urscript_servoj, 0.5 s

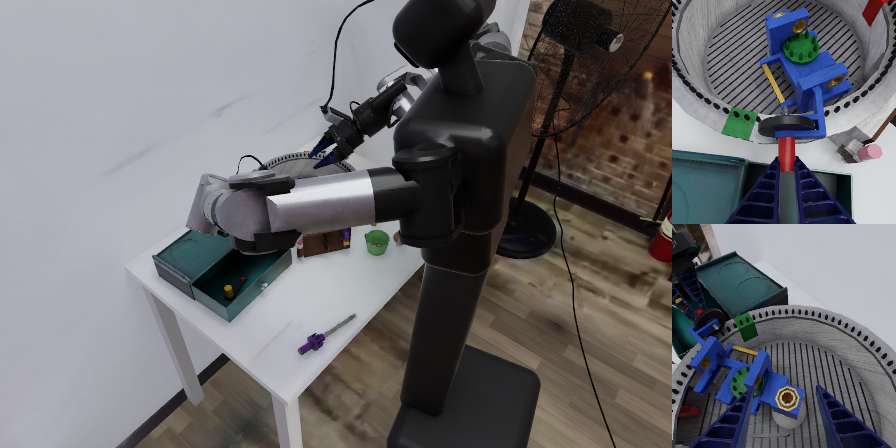R joints -24 -77 45 -126 -32 19 -56, 404 -138 188, 62 60 -50, 68 -73 -3, 53. L joints -81 56 -97 -71 -28 -44 4, 429 74 128, -2 -70 -71, -100 4 -1, 14. Camera -151 858 1044, 31 -65 -70, -90 -44 1
servoj([-0.4273, -1.3422, 0.7781, -2.2007, -0.5668, 0.3292, -0.9750]) # right
rq_move(125) # right
servoj([-1.4132, 0.9692, -1.6931, -1.2451, -0.4815, -0.7675, 0.0690]) # left
rq_move(222) # left

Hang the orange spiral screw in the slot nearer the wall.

servoj([-0.8994, -1.5651, 1.2563, -2.0453, -0.9645, 0.0768, -1.2101]) # right
rq_move(128) # right
rq_move(255) # left
